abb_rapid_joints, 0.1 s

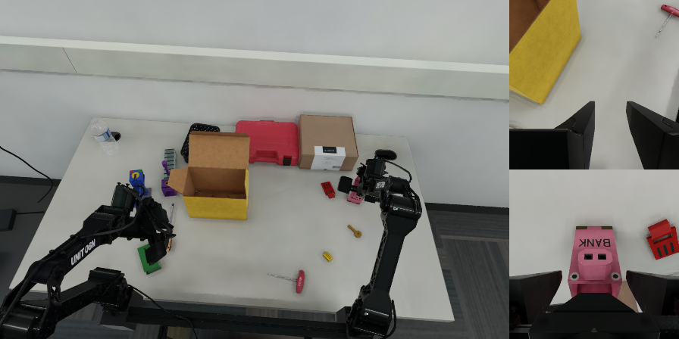R joints -9 141 79 0 1 3, 501 -419 78, 47 -9 -88, 21 98 1, 76. L joints -4 63 23 -28 33 53, 199 229 238, 29 -57 -77, -89 -45 0, 24. Camera -138 -41 1136, 55 3 -84, 9 -100 2
T_ROB_R: MoveAbsJ [-9.1,140.6,79.1,0.2,0.9,2.6], vmax, fine, tool0;
T_ROB_R: g_MoveTo 75.6;
T_ROB_L: MoveAbsJ [-3.6,62.7,22.8,-28.4,32.8,53.3], vmax, fine, tool0;
T_ROB_L: g_MoveTo 24.0;

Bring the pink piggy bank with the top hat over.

T_ROB_R: MoveAbsJ [-9.0,140.5,79.5,0.8,1.0,2.5], vmax, fine, tool0;
T_ROB_R: g_MoveTo 35.3;
T_ROB_L: g_MoveTo 24.7;
